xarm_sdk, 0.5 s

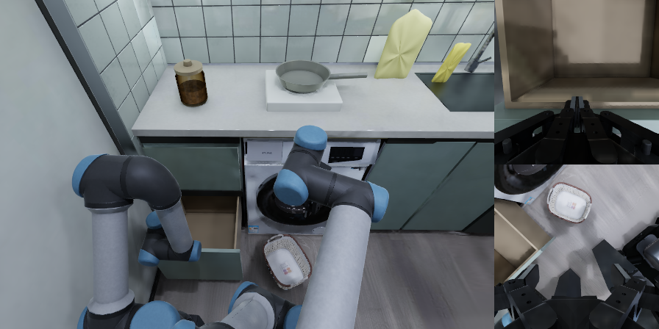R 325 -190 822, 0 1 -100, -67 -74 -1, 85. L 385 324 373, 9 1 -100, 0 -100 -1, 1. Camera -126 -66 1496, 68 4 -73, 4 -100 -2
right.set_servo_cartesian([325.3, -190.0, 822.0, -179.4, 0.6, -42.4])
right.set_gripper_position(849)
left.set_servo_cartesian([384.6, 324.3, 373.0, -179.6, -5.3, -0.1])
left.set_gripper_position(13)

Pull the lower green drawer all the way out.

left.set_servo_cartesian([372.5, 326.4, 373.2, -179.6, -3.9, 0.3])
left.set_gripper_position(0)
